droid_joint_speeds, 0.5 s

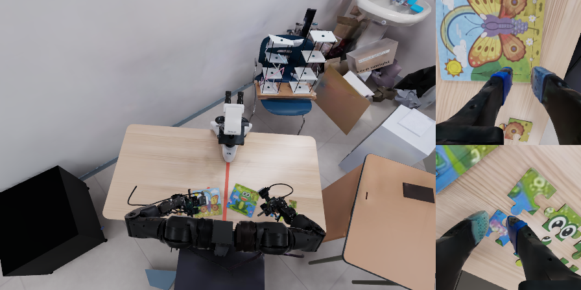R joints 12 57 -54 89 45 2 -44, 206 -224 40, 17 8 -98, 60 -80 4, 21. L joints -16 -62 64 104 -28 -25 29, 167 134 74, 9 -41 -91, -97 -23 1, 19. Camera -101 25 1319, 46 3 -89, 7 -100 1

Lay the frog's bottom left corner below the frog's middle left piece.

[-0.04, -1.09, 0.26, -0.13, -0.39, -1.49, -0.50, 0.77, 0.00, 0.00, 0.00, 0.00, 0.00, 0.00, 0.00, 0.78]
